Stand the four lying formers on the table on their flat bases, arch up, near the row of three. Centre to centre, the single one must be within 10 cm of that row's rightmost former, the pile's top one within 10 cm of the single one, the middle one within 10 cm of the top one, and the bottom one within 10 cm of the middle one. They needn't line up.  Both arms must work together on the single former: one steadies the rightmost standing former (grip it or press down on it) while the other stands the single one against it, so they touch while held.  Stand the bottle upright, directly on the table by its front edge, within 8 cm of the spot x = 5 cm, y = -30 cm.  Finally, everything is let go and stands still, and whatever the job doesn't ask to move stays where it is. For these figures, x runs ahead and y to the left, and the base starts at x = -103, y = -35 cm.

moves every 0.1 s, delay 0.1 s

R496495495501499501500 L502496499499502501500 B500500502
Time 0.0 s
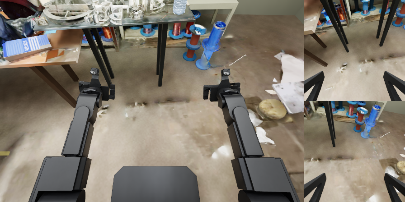C560 R578632349512556582598483498099e582606232 L440631350492555583599516499099e433607233

R495489490502498501500 L501492499498504502500
R489481481503496502500 L504484499497508503500
R485478474503495503500 L505479498496511504500
R486477475503495503500 L500476500497509505500
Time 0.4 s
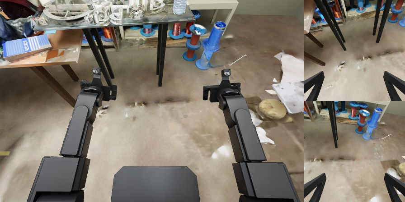C560 R574627344507554584599485502099e582606227 L444629348499560580598517489099e430606233

R486475477504495503500 L501475501498509505500
R486472477505494502500 L506473502498511504500
R485472473505494502500 L504471503497511505500
R492482481503496501500 L498478504500506504500
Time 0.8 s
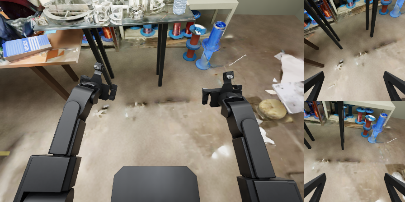C560 R569620337500551586599488507099e582606220 L447624346506566575595519476099e425604235

R489481482503496502500 L500478504500507503500
R486477479503494502500 L504480499496510504500
R482472472504493503500 L503473502497511506500
R490482480502496502500 L499476506501506504500
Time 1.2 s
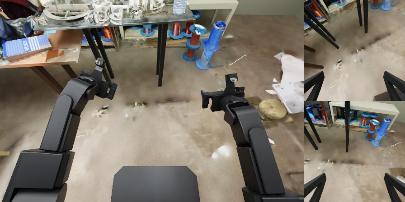C560 R563613329493547588599491513099e583605213 L450619345513571570591520463099e421602238

R490481482503496501500 L501479503500507504500
R486478479504494502500 L504482498496510504500
R482474471504493503500 L503474501497511505500
R489483480502496502500 L498477505500506504500
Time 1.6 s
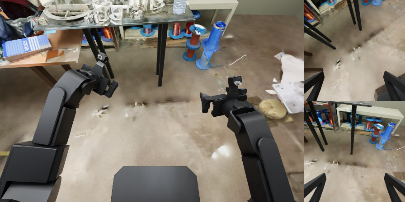C560 R558605321485544589598493520099e584604206 L453612344520575563584520449099e416599243

R488480482503496502500 L500480503500506504500
R485477479503494502500 L503483498496509505500
R481473471503493503500 L504476501497511505500
R489482480502495502500 L499477506500506504500
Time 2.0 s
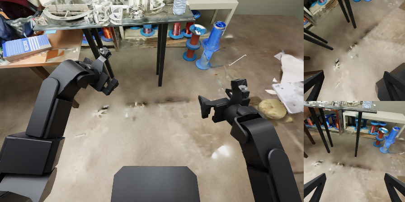C560 R553599315480541589597495525099e584603201 L456608343524579557578519440099e414596248

R488481481503495502500 L499481503499506504500
R485479478503494502500 L503483498496509504500e479479518
R480474471504493503500 L502477500497511505500e474472524
R488482480503496502500 L494481503500506506500
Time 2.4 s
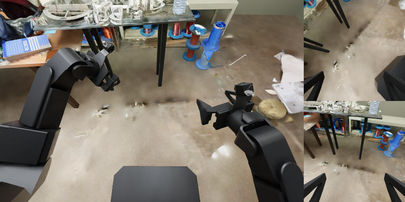C560 R547591307472536589595497532099e585601196 L460601342529583548567518428099e409590255

R488481481502496502500 L499484501499506505500
R485478477503494502500 L505484497496509505500e481473520
R480472471504492503500 L505477500496511505500e476464527
R488482479502495502500 L492482505500506507500
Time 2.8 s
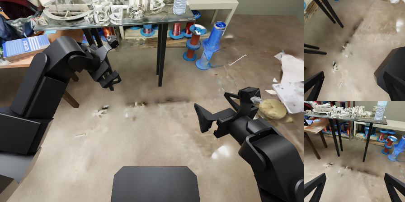C560 R543585301467533588593498536099e585599192 L463597341532586541559515421099e405584262

R486478478503495503500 L499482502497508505500
R481472471504493503500 L506480495493513506500e486464527
R480473470503493504500 L508468501494515506500e481447537
R486478478502495503500 L499466503495514509500
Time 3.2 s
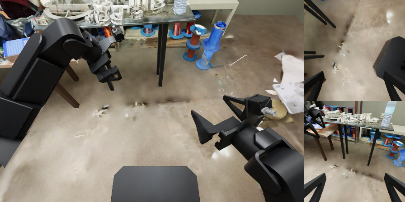C560 R536575291458527587590499544099e585597187 L469586338535590527540511409099e399570273

R493489489501497502500 L500474501494513509500
R496494494e494499494 L502481499494513508500e489442527
R499499496e493499494 L495484502496508507500
R501498498 L493486503497505505500
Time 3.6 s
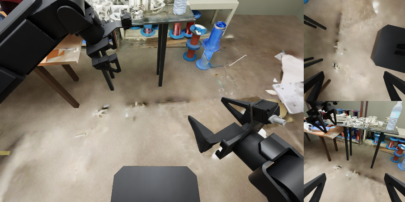C560 R533573289455526585588499547099e584596185 L472577337531594513521507402099e396550285

R502499498 L497490501497505504500
R502499498 L496490502497504504500e498467510
R501498498 L495488504499503503500e497469508
R501498499 L491491504499502504500
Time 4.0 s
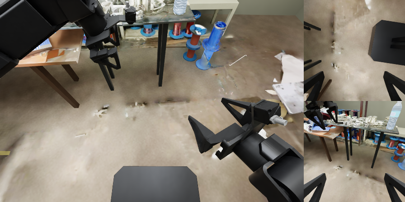C560 R534573289455526585588500547099e583596184 L474574336530595506513502401099e396541290

L492495502499501503500
L495494503499501502500e498477504
Re493501497 L497492502499502502500e499470506
Re492501497 L493489504500502504500
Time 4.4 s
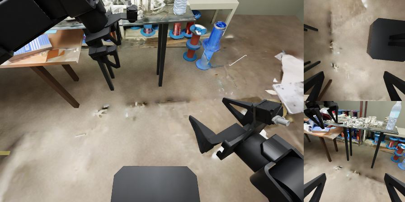C560 R534573288455526585588500547099e583596184 L475573335528596502508500400099e397535292

L491494504
L492498504
L493499503
L494498503
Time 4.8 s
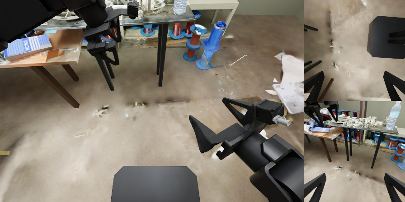C560 R534573289455526586589500546099e581597184 L475571335527596501506500400099e397530293

L494498503
L494498503
L495498502
L497499501
hold
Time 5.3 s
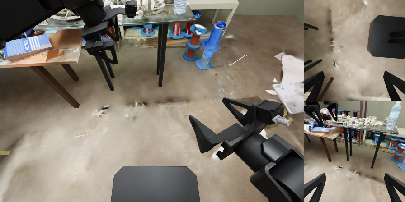C560 R534573289455526586589500546099e581597184 L474571336526596502507500400099e396530293

hold
B505499500
B510499500
B515498500
B519497500
B521497500
B521497500
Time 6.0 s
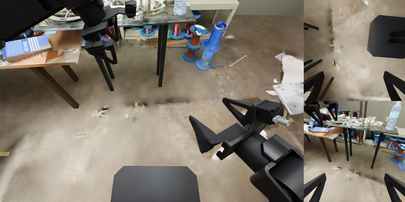C560 R529572287454526585588500548099e577596183 L468571334526596502508500400099e391530290

B521497500
B521497500
B521496500
B521496500
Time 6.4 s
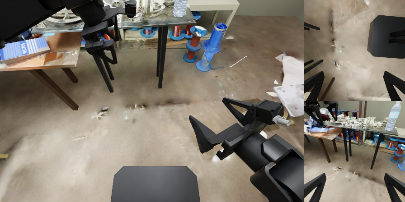C560 R533573290455526585588500547099e581597185 L473571337526596502508500400099e396530293

B521496500
B520497500
B520497500
B520497500
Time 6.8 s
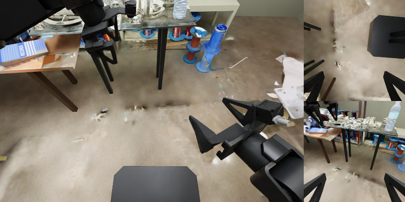C560 R534573287454526585588500547099e582597183 L473571334526596502508500400099e396530290

B520497500
B521497500
B521496500
B521496500
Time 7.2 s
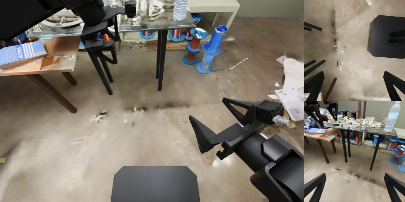C560 R534572290455526585588500547099e582596185 L474570337526596502507500400099e397529293

B521496500
B521497500
B521497500
B520497500
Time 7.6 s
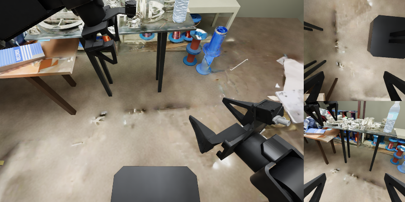C560 R535574288455526586589500546099e582598183 L475572336526596502507500400099e397531293

B520497500
B520496500
B520496500
B521496500
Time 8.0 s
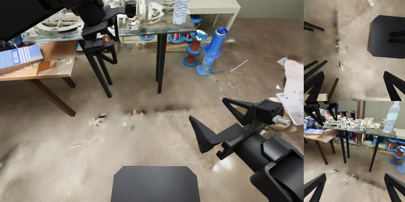C560 R532573286455526586589500546099e579597181 L472571334526596502507500400099e394530291

B521497499
B521497500
B521497500
B521497500
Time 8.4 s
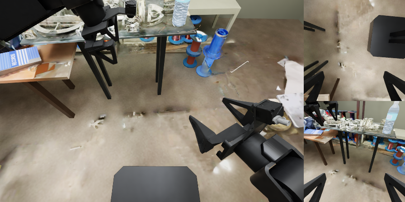C559 R534573289454526585588500548099e583597185 L473571336526596502509500400099e397530291

B521497500
B521497500
B521496500
B520496500
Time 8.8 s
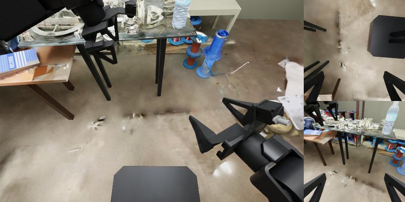C560 R538576287455526585589500546099e585600182 L478574335526596502507500400099e400533292

B520496500
B520497500
B520497500
B521497500
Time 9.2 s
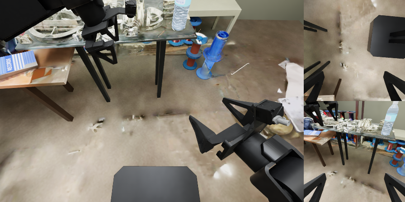C560 R532574288456526586589500546099e579598182 L472572336526596502507500400099e395531293

B521497500
B521497500
B521496500
B521496500
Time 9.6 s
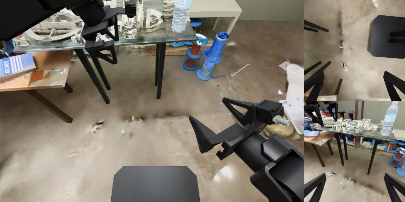C560 R533573294455526585588500547099e581597189 L473571341526596502508500400099e396530297

B521496500
B521497500
B520497500
B520497500
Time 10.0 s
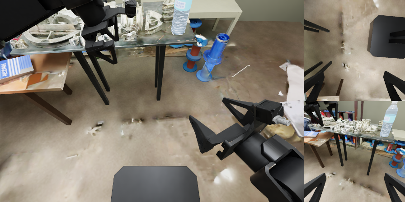C560 R533572287456526586589500546099e579596182 L473570336526596502506500400099e395529293

B520497500
B520497500
B521497500
B521496500
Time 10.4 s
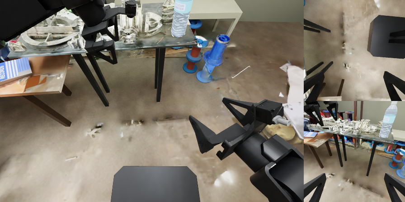C560 R532572289455526585589500547099e579596184 L472570337526596502507500400099e394529293

B521496500
B521496500
B521497500
B521497500
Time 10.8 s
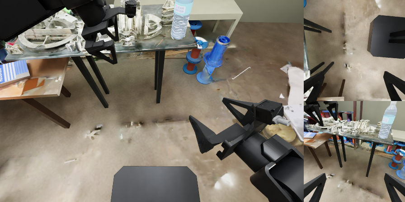C560 R533572288455526585588500547099e581596184 L472570336526596502508500400099e395530292

B520497500
B520497500
B520496500
B520496500
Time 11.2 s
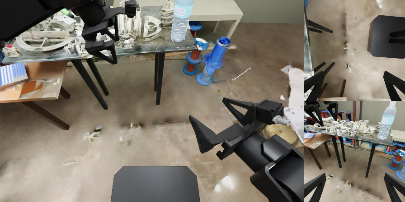C560 R532572287456526586589500546099e579596181 L472570335526596502507500400099e395529291

B521496500
B521497500
B521497500
B521497500
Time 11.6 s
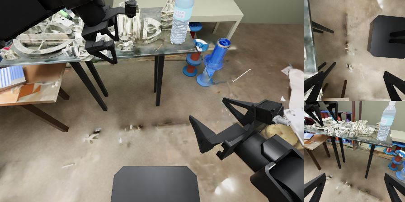C560 R534574288454526585588500548099e583598184 L473572335526596502509500400099e396531291

B521497500
B520497500
B520497500
B520497500
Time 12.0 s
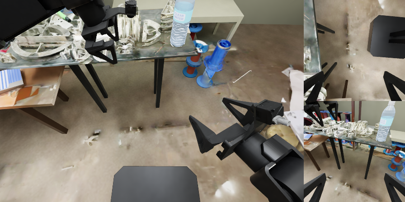C560 R534572287455526585588500547099e582596182 L474570335526596502507500400099e397530291

B520496500
B521496500
B521496500
B521497500
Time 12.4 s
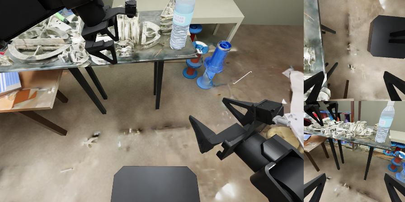C559 R533570284456526586589500545099e579594178 L473568333526596501506500400099e395527290

B521497500
B521497500
B521497500
B521496500
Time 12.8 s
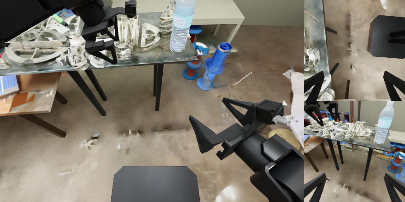C561 R531574286454526585588500547099e580598182 L470572333526596502508500400099e394531289

B520496500
B520496500
B520497500
B520497500
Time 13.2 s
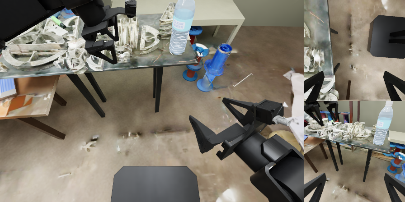C560 R532577286455526586589500546099e579601181 L472575334526596502507500400099e394534290

B521497500
B521497500
B521497500
B521497500
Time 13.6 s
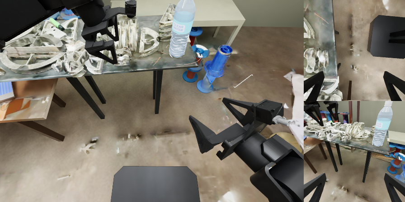C560 R537573290454526585588500547099e586597185 L476571337526596502508500400099e400530293

B521496500
B521496500
B521496500
B521497500
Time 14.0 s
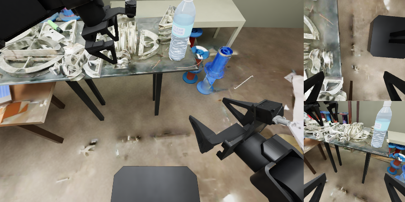C560 R532573289455526585588500547099e580597184 L472571337526596502508500400099e395530293

B520497500
B520497500
B520497500
B520496500
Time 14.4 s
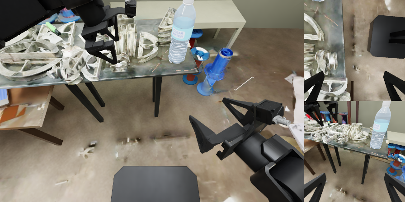C560 R533572288456526586589500546099e580596182 L473570336526596502506500400099e396529293

B521496500
B521496500
B521497500
B521497500
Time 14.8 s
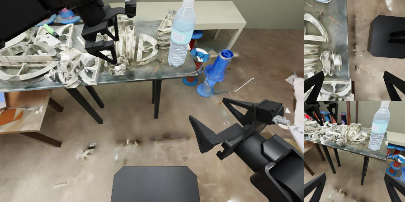C560 R532573291455526585588500547099e579597186 L471571339526596502507500400099e394530295

B521497500
B521497500
B520497500
B520497500
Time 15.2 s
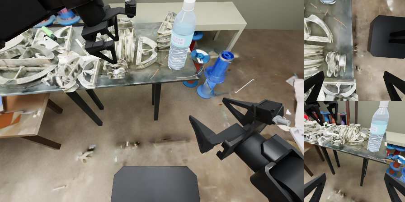C561 R534579285455526585588500547099e582603180 L473577333526596502508500400099e396536289

B520496500
B520496500
B521496500
B521497500
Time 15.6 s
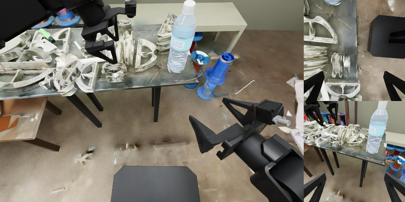C560 R533570290454526585588500547099e582594186 L473568338526596502508500400099e396528294

B521497500
B521497500
B521497500
B521497500
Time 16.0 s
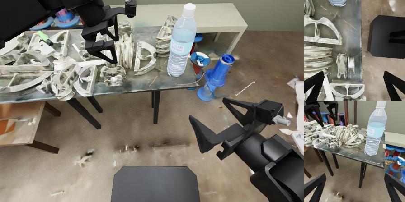C560 R535573287455526586589500546099e582597182 L474571335526596502507500400099e397530291

B520496500
B520496500
B520496500
B521497500
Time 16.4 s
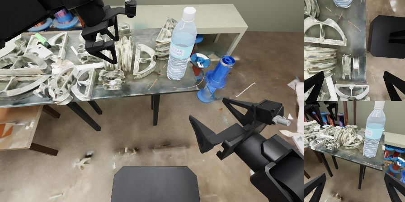C560 R534574286455526585588500547099e581598181 L473572333526596502507500400099e396532290

B521497500
B521497500
B521497500
B521497500
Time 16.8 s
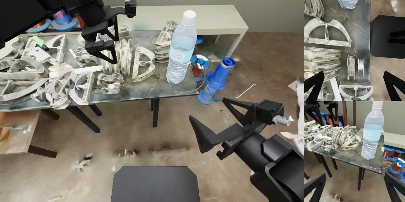C559 R533573289455526586589500546099e581597184 L473571337526596502507500400099e396530293

B520497500
B520496500
B520496500
B521496500
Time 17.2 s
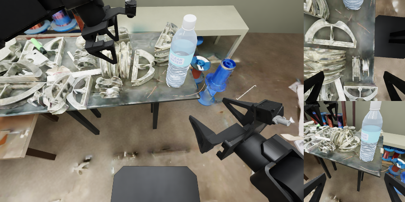C560 R534572288455526585588500547099e582596183 L474570335526596502507500400099e396529292

B521497500
B521497500
B521497500
B521497500
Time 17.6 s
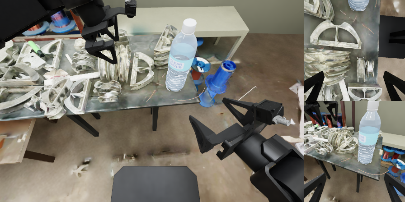C560 R533572286455526585588500547099e580596181 L472570334526596502507500400099e395529290

B520497500
B520496500
B520496500
B521496500
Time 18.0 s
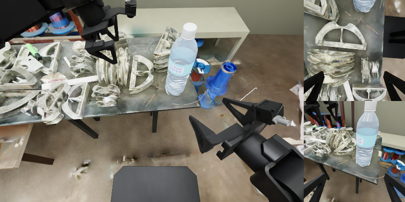C560 R533573289455526586589500546099e580597183 L472571336526596502507500400099e395530293

B521497500
B521497500
B521497500
B521497500
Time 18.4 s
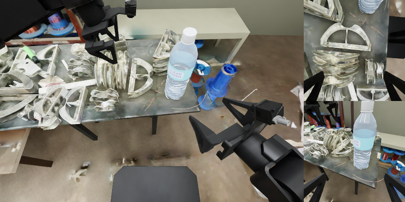C559 R532574288455526585588500547099e580597183 L472572335526596502508500400099e395531291

B521497500
B520496500
B520496500
B520496500
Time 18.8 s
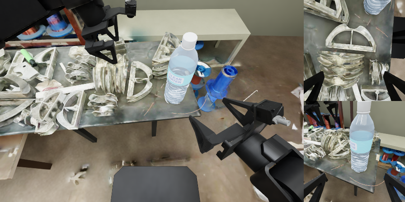C560 R536569288454526585588500548099e585593184 L476567335526596502509500400099e399526291

B521497500
B521497500
B521497500
B521497500
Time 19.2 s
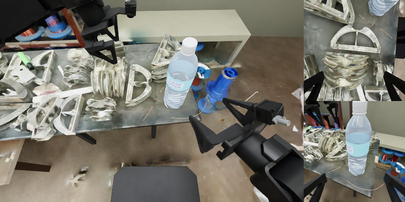C560 R532574289454526585588500548099e581598184 L471572336526596502509500400099e394531291

B521497500
B521497500
B516497500
B510498500
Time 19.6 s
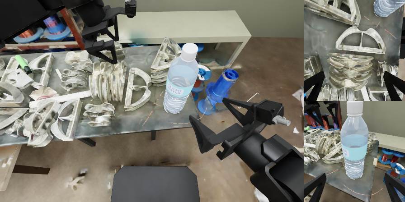C559 R533571293455526585588500547099e580595187 L473569340526596502507500400099e395528296

B506498500
hold
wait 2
R495500505
R491499511
